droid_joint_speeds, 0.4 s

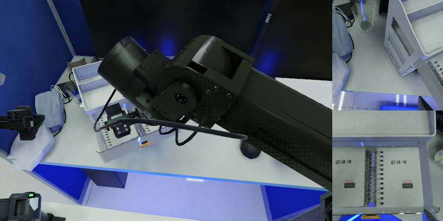R joints 67 91 105 -70 22 29, 213 16 290, 52 31 -80, 52 -85 1, 87. L joints -61 44 78 -94 -42 -56, 157 275 295, 72 0 -70, 8 -99 9, 88. Camera -37 -57 616, 62 7 -78, 12 -99 0

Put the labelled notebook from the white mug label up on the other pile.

done
